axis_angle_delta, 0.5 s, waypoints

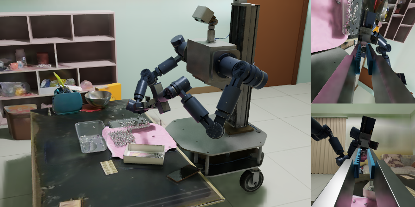R 361 6 208, 4 88 47, 100 -4 0, 12. L 363 38 221, -4 -88 -47, 19 -47 86, 9. Camera 958 1674 848, -33 -88 -34, -94 35 0

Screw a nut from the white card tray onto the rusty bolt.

right position: 0.0 0.0 0.0; rotation: 0.61 0.27 0.75 0.3; gripper: 0.0
left position: 0.0 -0.4 -0.2; rotation: 0.30 -0.94 0.15 1.0; gripper: 0.0
